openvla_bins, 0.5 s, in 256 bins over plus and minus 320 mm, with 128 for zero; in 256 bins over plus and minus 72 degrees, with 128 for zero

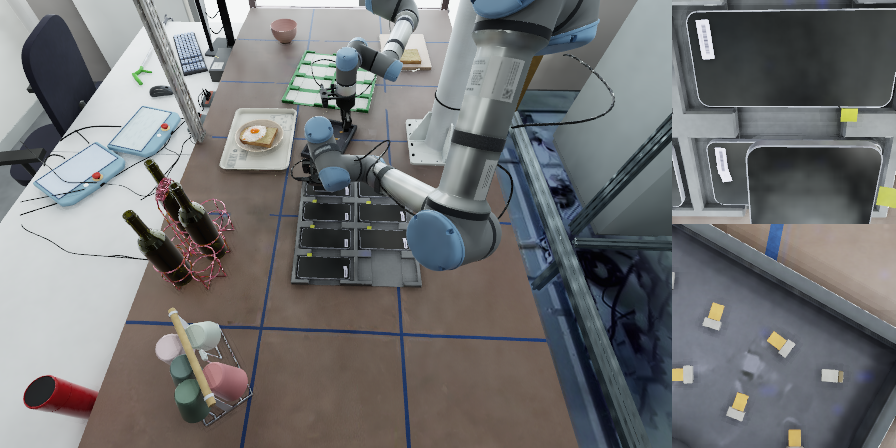R 39 -403 1469, 1 58 82, -15 -81 57, 23. L -37 -171 1235, 3 26 96, -100 -3 4, 76. Camera 995, -1 -58 -82

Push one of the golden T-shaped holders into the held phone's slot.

128 129 129 128 128 128 64 128 128 128 128 128 128 104
